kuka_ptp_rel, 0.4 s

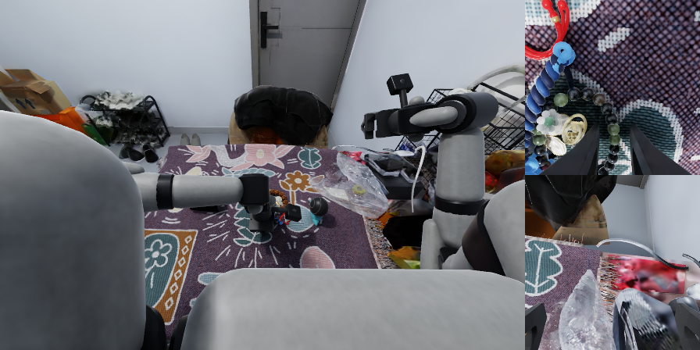R joints -7 24 19 -142 46 89 19, 551 -282 265, 82 -7 -57, 2 -99 16, 89. L joints -48 42 -80 -124 3 67 -39, 351 55 12, -1 -9 -100, -100 3 0, 21. Torso joints 558. Base. Camera 65 58 550, 70 1 -72, 1 -100 0

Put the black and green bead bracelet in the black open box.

L: PTP_REL {A1 -0.04, A2 -0.08, A3 -0.03, A4 -0.11, A5 -0.23, A6 0.15, A7 0.07}
L: GRIP(6.4)
